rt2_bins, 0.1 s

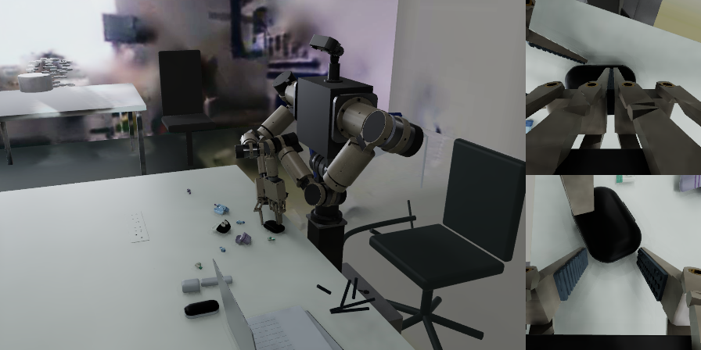R 278 40 16, 11 61 -79, 99 -17 0, 54. L 259 95 44, -16 -5 -99, -28 96 -1, 0. Camera 904 1675 854, -32 -88 -34, -94 34 0

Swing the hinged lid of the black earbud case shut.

0 128 128 128 128 128 128 93 128 128 128 128 128 128 255
